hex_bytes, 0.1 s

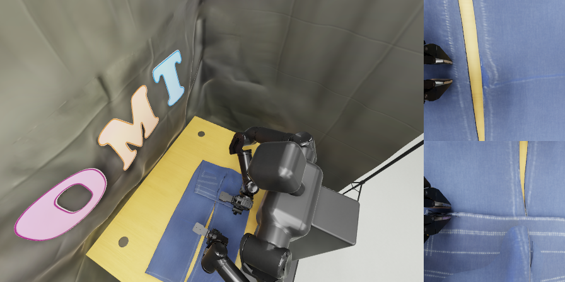R 145 1278 374, -11 99 10, 37 -5 93, 9. L -4 1286 216, -15 96 22, 47 -13 88, 20. Camera 1309, 0 82 57, 100 0 0

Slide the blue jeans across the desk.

7FD800805800800800FFF8008008008027FD808D00
